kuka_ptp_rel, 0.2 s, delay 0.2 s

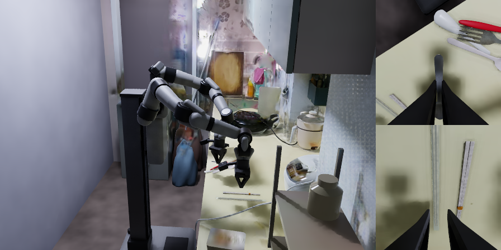R joints -67 47 -67 -59 -90 -71 -3, 487 -366 80, 0 0 -100, 1 100 0, 22. L joints -76 -1 -82 -77 -31 -47 -62, 378 -152 88, -2 -2 -100, 51 86 -3, 6. Torso joints 609. Base. Camera 372 -1774 882, -9 94 -34, 100 9 0

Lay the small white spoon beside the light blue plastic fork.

R: GRIP(23.3)
L: PTP_REL {A1 0.00, A2 0.11, A3 -0.11, A4 -0.15, A5 0.00, A6 0.00, A7 -0.26}
L: GRIP(0.0)
